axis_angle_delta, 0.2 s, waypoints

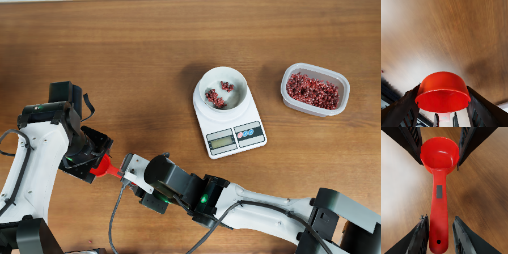R 197 166 83, 28 69 -67, 92 -38 -1, 27. L 234 256 98, -6 -10 -99, 91 -41 -2, 57. Camera 31 35 904, 34 1 -94, -1 -100 -2

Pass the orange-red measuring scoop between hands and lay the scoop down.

right position: 0.1 0.1 0.0; rotation: 0.66 -0.75 -0.07 0.6; gripper: 1.9
left position: 0.1 0.1 0.0; rotation: 0.54 -0.82 -0.17 0.6; gripper: 5.3
